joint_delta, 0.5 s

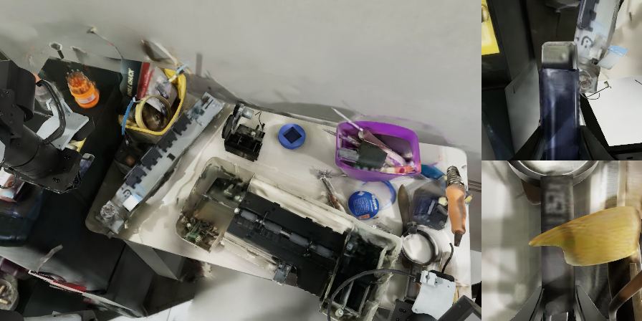R joints -30 63 17 -12 -12 -23, 227 -333 28, 56 -9 -83, -8 -100 6, 20. L joints 22 84 85 -86 5 27, 246 325 215, 13 -3 -99, -9 -100 2, 24. Camera 57 -33 816, 44 12 -89, 25 -97 0

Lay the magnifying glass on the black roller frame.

R521438490504483521480 L360562544523471326476
